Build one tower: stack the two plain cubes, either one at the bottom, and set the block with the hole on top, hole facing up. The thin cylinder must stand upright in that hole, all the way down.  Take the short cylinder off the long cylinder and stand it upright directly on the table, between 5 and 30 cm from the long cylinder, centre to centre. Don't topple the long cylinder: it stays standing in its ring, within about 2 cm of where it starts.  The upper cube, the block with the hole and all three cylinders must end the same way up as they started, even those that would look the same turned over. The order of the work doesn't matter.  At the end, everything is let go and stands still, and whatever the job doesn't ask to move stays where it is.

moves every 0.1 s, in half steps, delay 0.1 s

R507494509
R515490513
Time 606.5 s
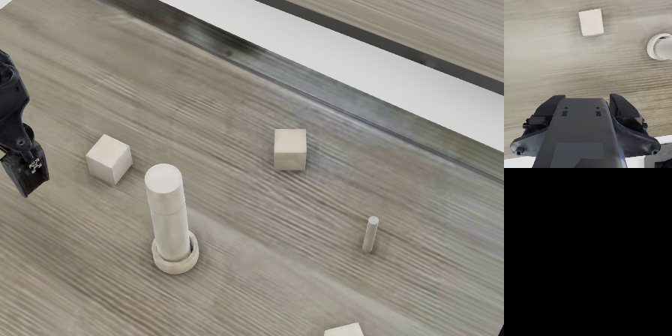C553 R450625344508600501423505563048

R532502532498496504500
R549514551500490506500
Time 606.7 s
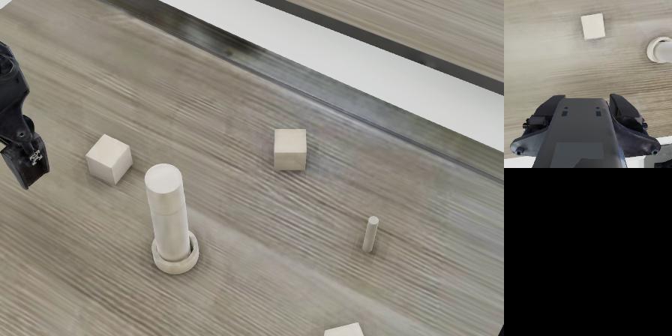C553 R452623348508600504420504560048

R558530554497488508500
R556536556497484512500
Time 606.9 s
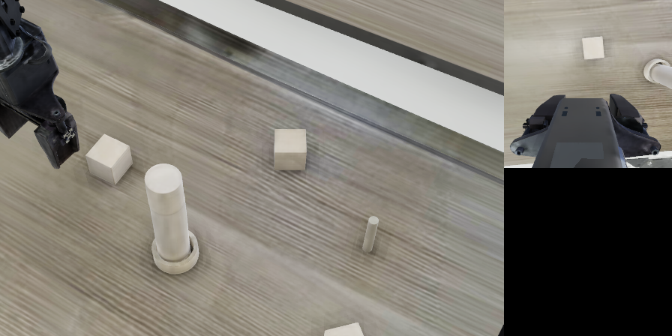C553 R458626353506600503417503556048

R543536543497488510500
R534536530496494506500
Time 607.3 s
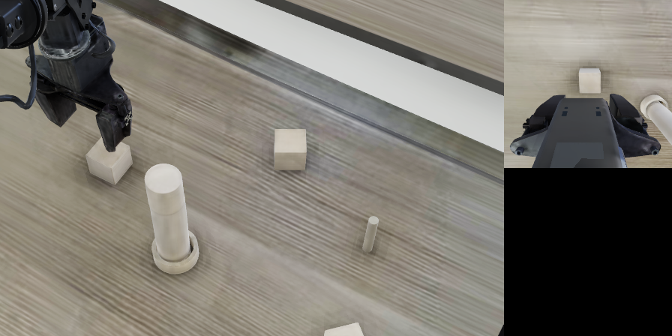C553 R464631360502600501413501549048

R508526501498500504500
R502524496498498502500
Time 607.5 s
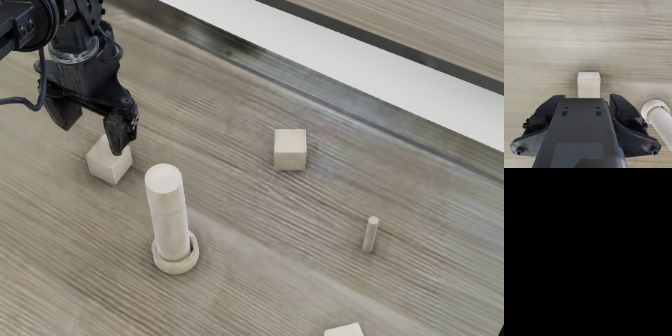C553 R465633360501600501413501549048

R502518496
R500512500
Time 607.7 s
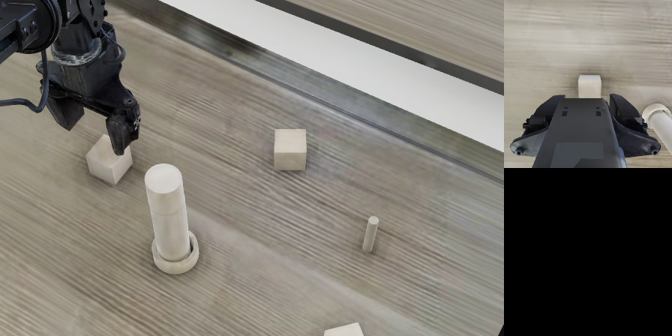C553 R465633361501600502413500549048

R500510498
R502510496
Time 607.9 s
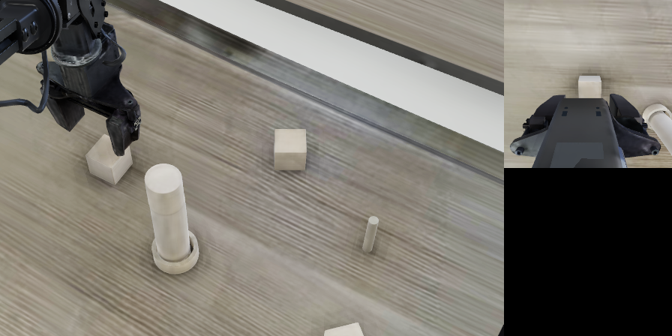C553 R465634361501600502413500549048

R502510498
R500508498
R500508498
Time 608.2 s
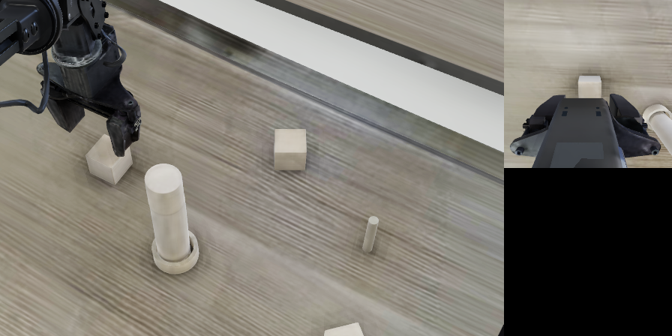C553 R465634361501600501413500549048

hold
hold
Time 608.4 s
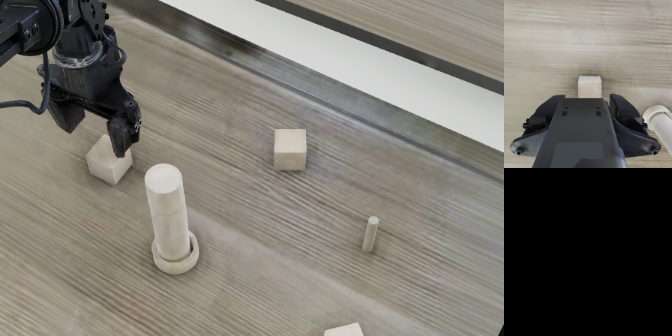C553 R465635361501600501413500549048

hold
hold
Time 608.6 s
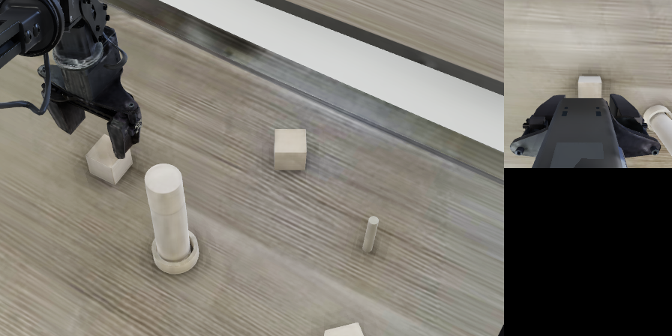C553 R465635361501600501413500549048

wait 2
R504514496498502500500
R506530494
R505544492
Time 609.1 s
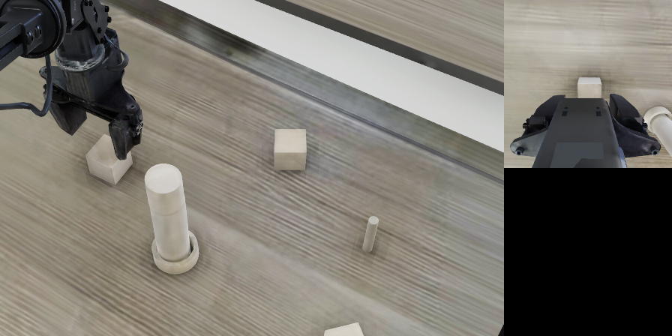C553 R465636361501600501413500549048

R502546494496502502500
R498536496
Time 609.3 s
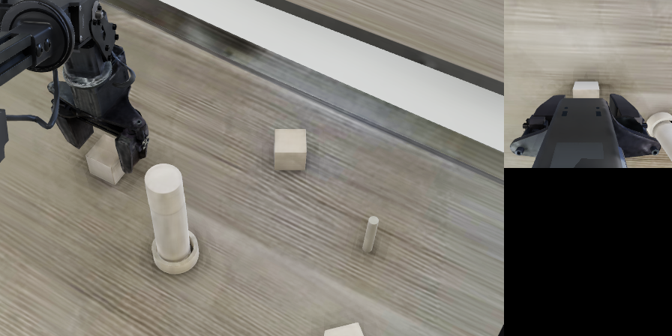C553 R466641360501600501413500550048

R498524498
R498512498500498500469
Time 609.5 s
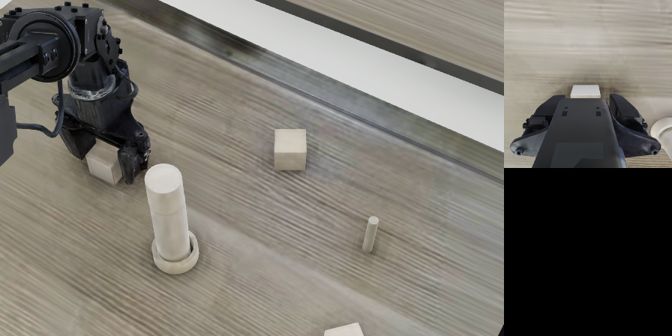C553 R466644360500600499413500550048

R498504498500498500469
R498500500500500500483
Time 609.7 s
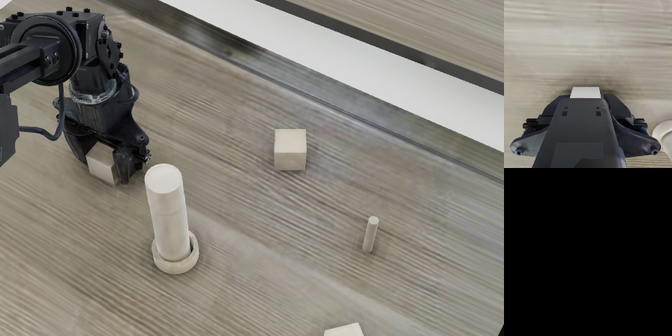C553 R466645360500600500413500549029

R498500500500500500489
R500500498500500500489
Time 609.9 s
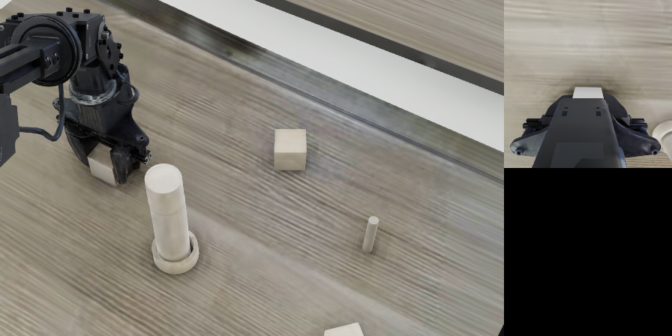C553 R466645360500600500413500549029

R498500500500500500489
R502478502
R508454507502500500490
R539446511504494498490
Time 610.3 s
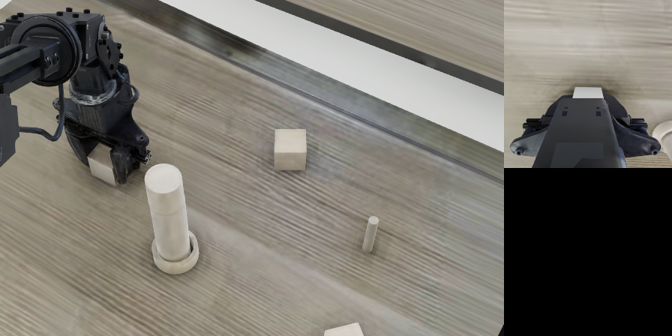C553 R466645359500600498413501549029

R569450511504488498490
R607452513504474500490
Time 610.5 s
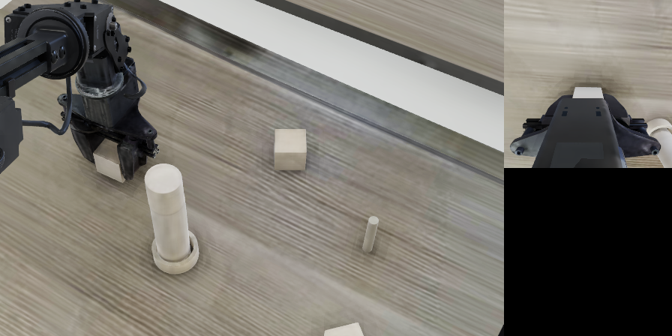C553 R470642360500600498411501545029

R628458511500460500490
R628468511502460500490
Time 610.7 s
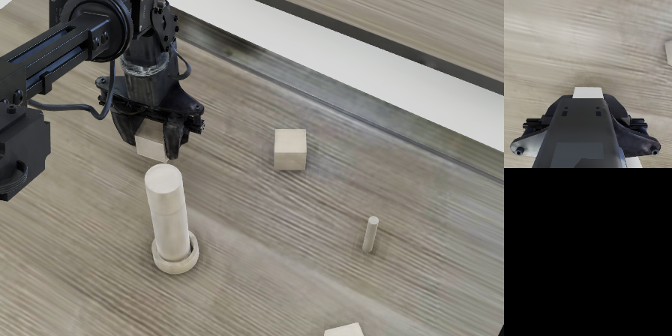C553 R481636361500600500405500532029

R622476508500462500490
R596488507498472500490
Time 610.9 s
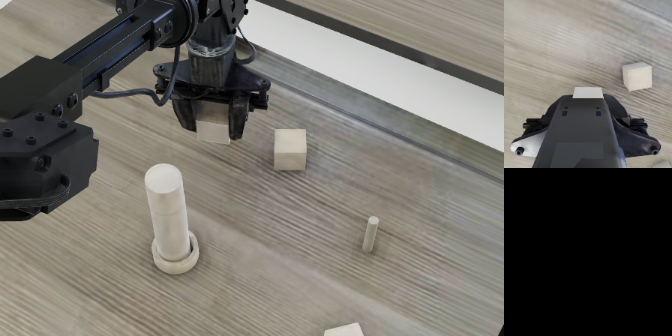C553 R497632363500600500401500513029

R576494509502484500490
R548506505500490500490
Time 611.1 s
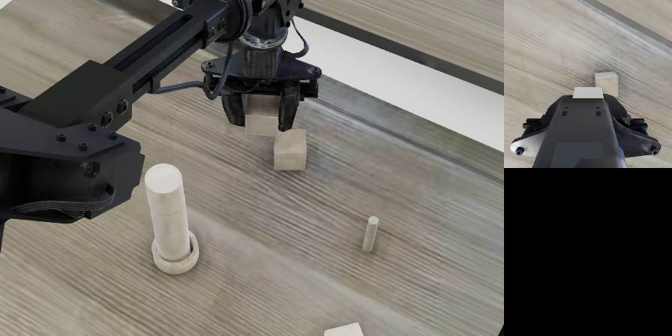C553 R504631363501600501400501508029

R530512506502494498490
R510516501500498500490
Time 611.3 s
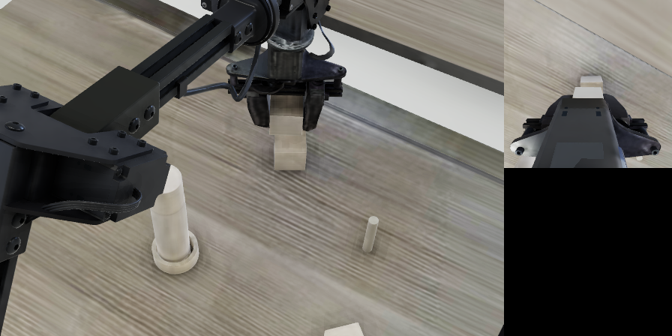C553 R508633364501600500400501504029

R500518498498500500490
R500508498
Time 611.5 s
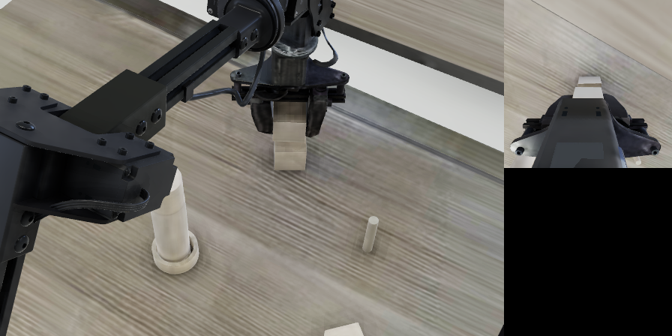C553 R508634363500600500400500503029

hold
hold
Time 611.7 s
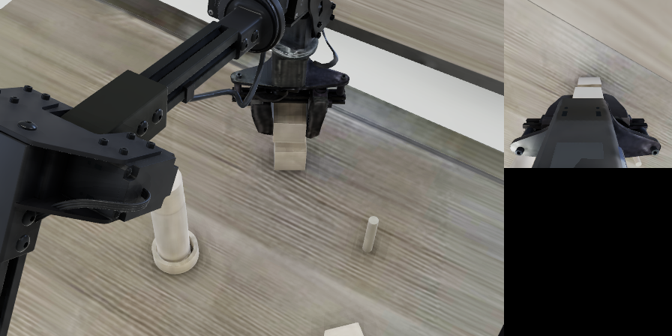C553 R508635364500600500400500503029

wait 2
R502508496
R505516492
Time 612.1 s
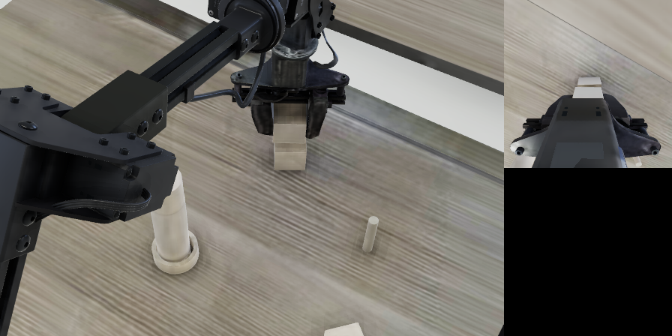C553 R509635364501600500400501503029

R503518492
R502516494
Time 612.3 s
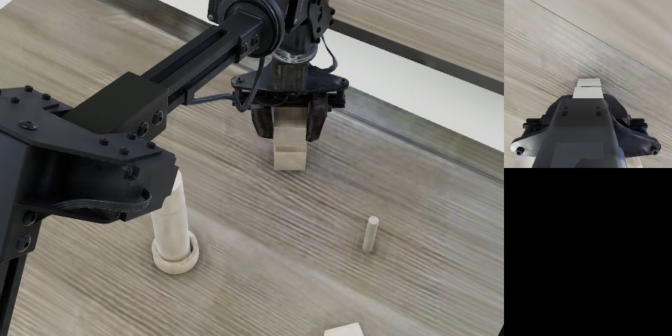C553 R509636363501600500400501504029

R502512498
R500510498
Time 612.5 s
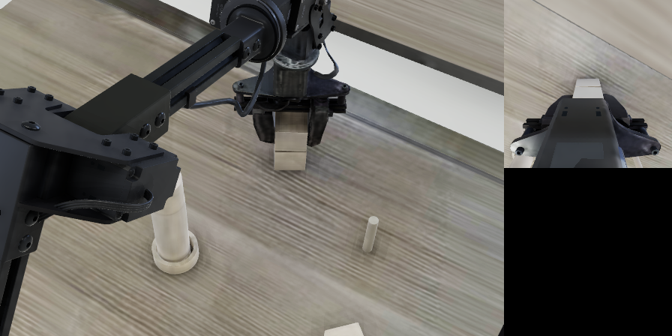C553 R509637363501600500400501504029

R500506498500498500514
R500502498500498500510
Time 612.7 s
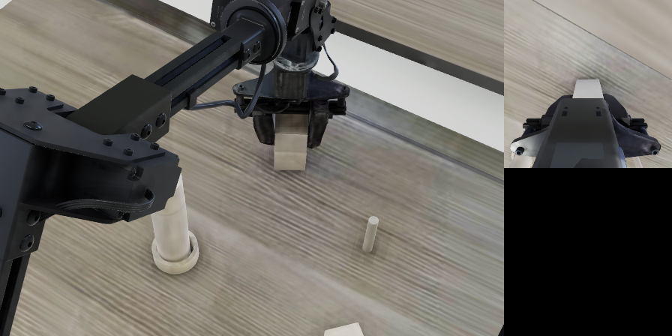C553 R509638363501600500400501504031

R498504498500500502506
hold
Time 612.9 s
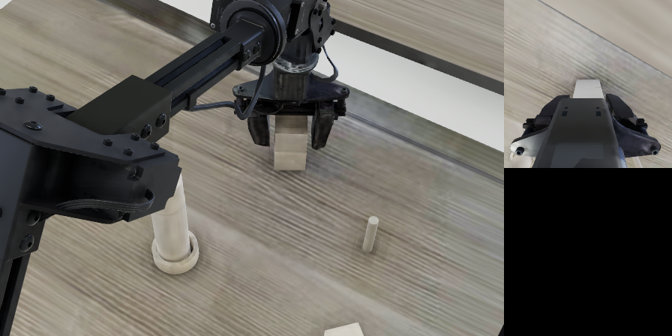C553 R509638363501600500400501503039

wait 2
R502474500502500498509
R504452502502500498509
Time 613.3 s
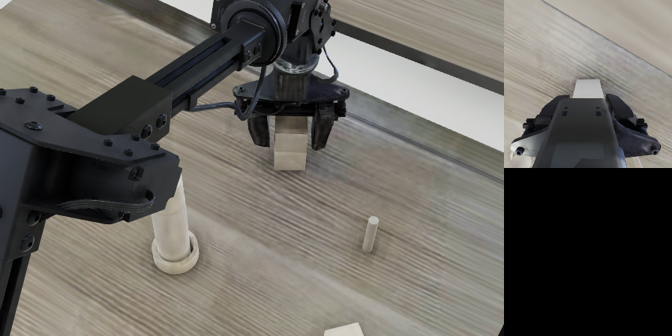C553 R509638363500600500400500503041

R498428498500500498505
R490412495
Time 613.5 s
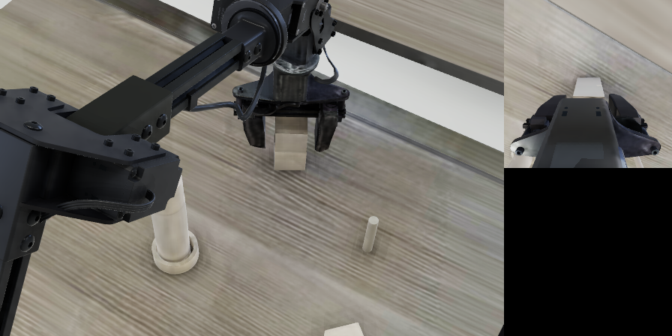C553 R508637362499600498400499503047

R472402476
R449410452500500498500
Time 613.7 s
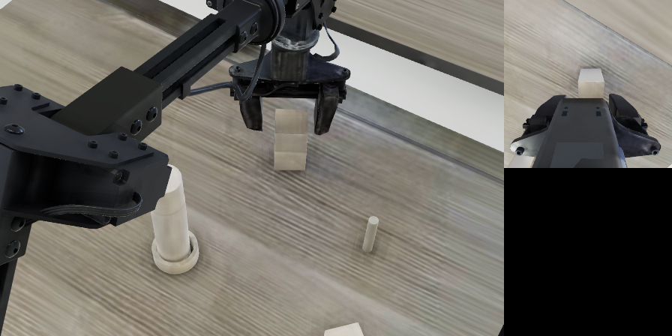C553 R507626361501600501400501503047

R430424433
R423440423500500498500
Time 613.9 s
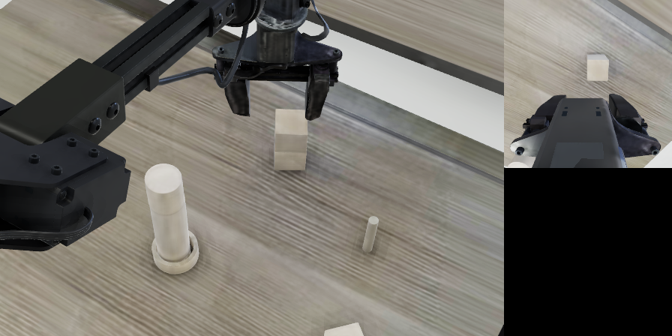C553 R504620355500600500400500504047

R423456426
R430466433
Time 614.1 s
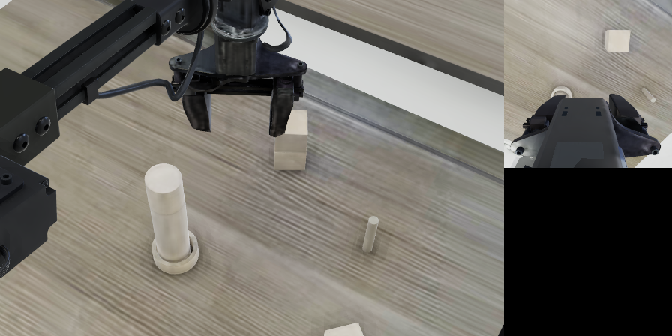C553 R495615347499600498400499504047

R447480448
R461488459
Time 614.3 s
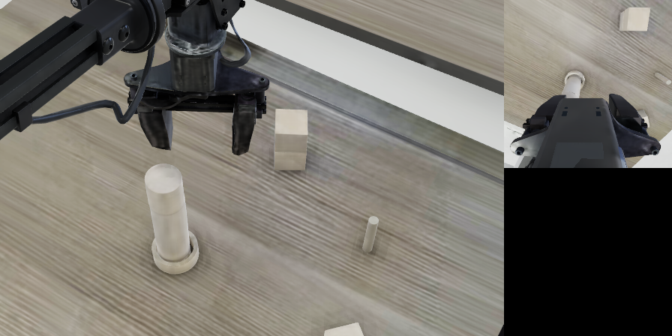C553 R488612339499600498400499504047

R474500474
R481508485
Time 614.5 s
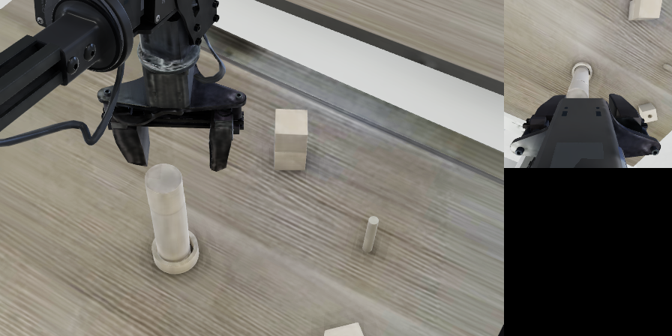C553 R485612336499600499400499504047

R490514493
R494516498498500500500
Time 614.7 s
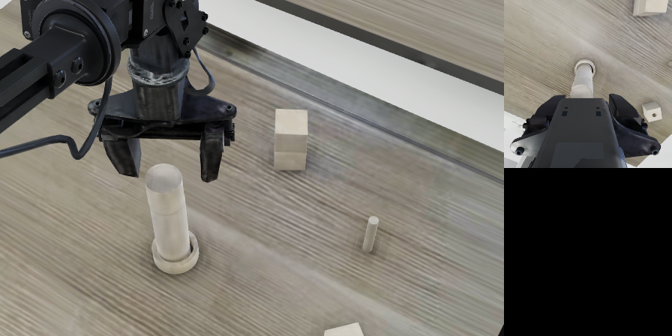C553 R484614336499600499400499504047

R498508500
hold
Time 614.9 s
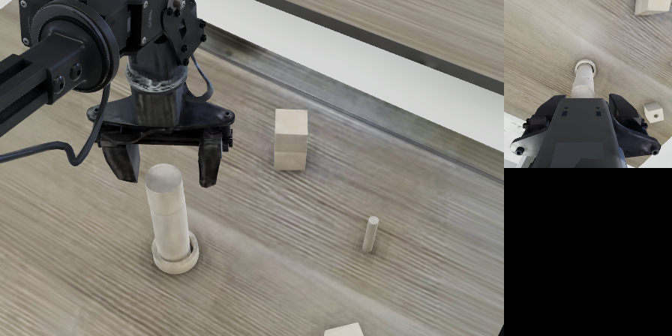C553 R484615335499600499400499504047

hold
hold
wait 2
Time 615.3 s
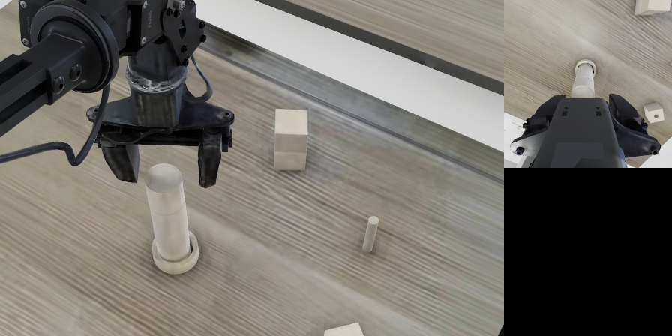C553 R484615335499600499400499504047

hold
hold
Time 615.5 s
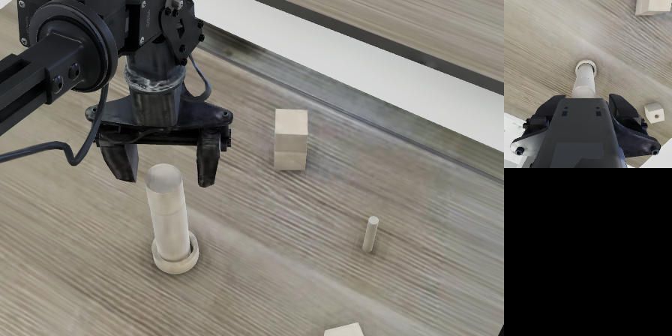C553 R484615336499600499400499504047

hold
R496514500
R492528497
R494532498
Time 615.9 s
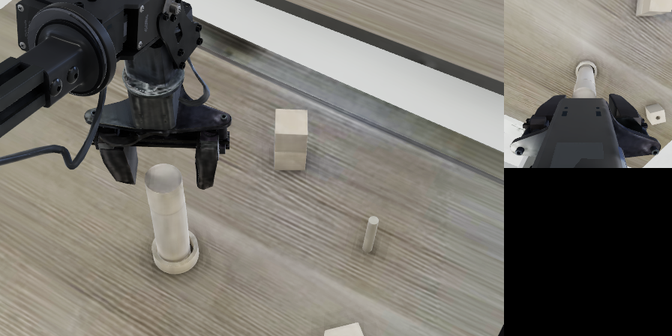C553 R483616336500600499400500504047

R496532500
R498524500
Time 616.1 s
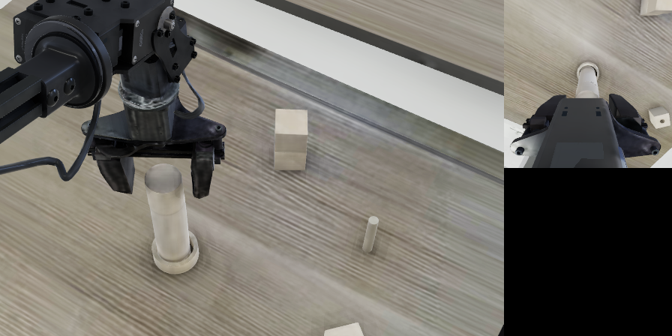C553 R483619336500600500400500504047

R500522500
R500512500500498500470
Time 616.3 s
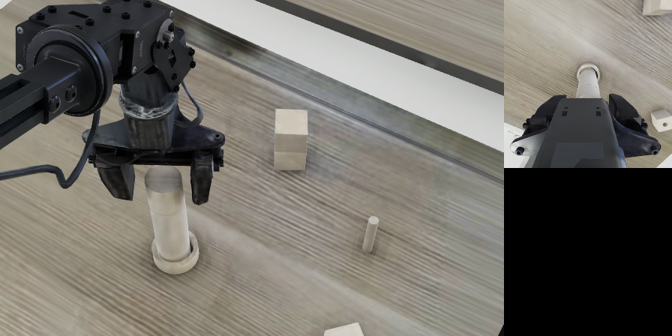C553 R482621336500600501400500504047

R500506498498498500470
R500502500500498500483
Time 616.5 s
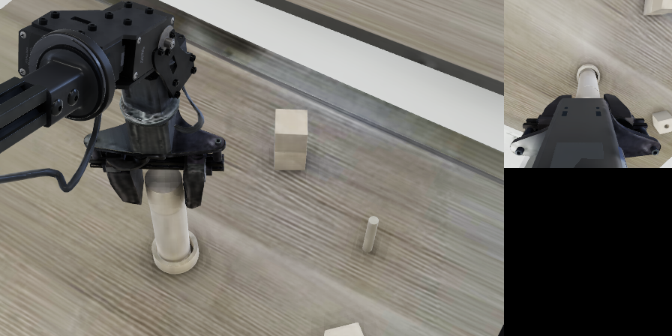C553 R482622336500600500400500504031

R500500500500498500490
R500502500500500500490
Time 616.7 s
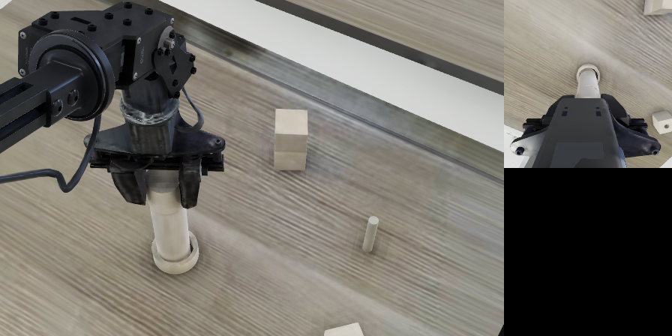C553 R482622336500600500400500504028

R500502500498500502490
R506480500500498500490
R510460497502500498490
R523464480
R533476460500500502490
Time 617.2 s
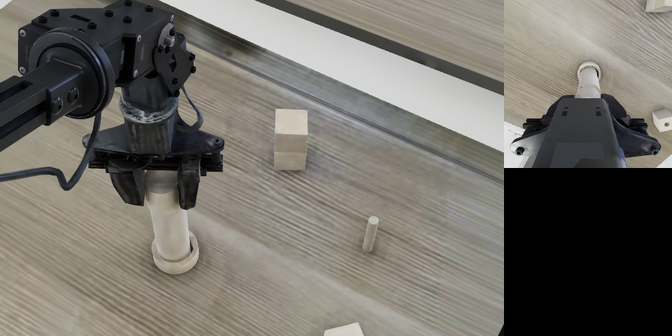C553 R482621335500600499400500503028

R546486449
R552494447502506500490
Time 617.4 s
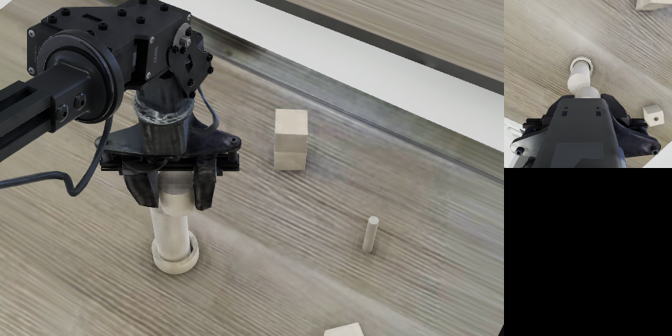C553 R487619332501600500400501501028

R539530453
R533558462500504502490
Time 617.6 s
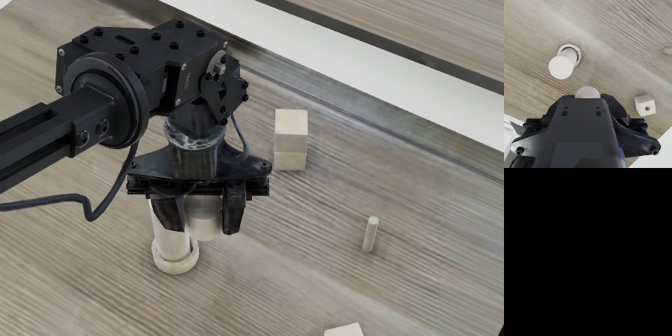C553 R491620326500600499400500502028

R518574475
R511578485
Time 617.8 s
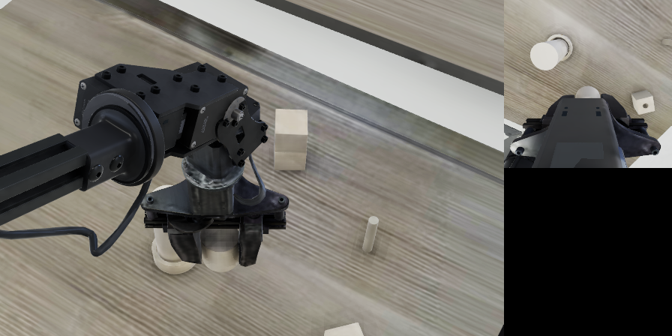C553 R494625323501600501400501502028

R503568490
R500550494
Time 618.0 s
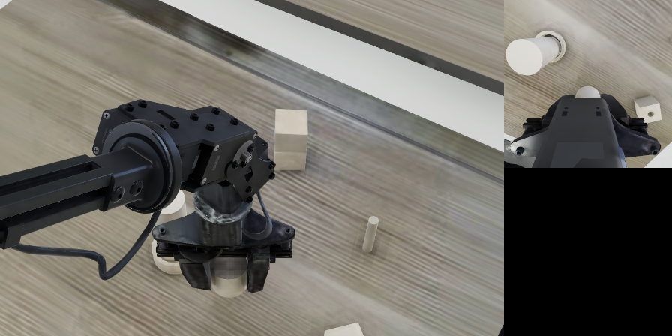C553 R495634322501600500400501502028

R500534500
R498528500
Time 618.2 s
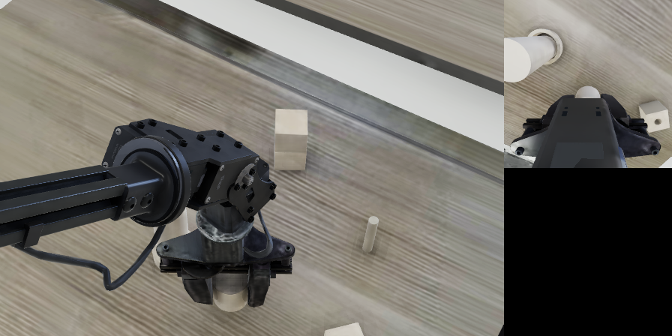C553 R495637322501600500400501502028

R498520502
R498516500
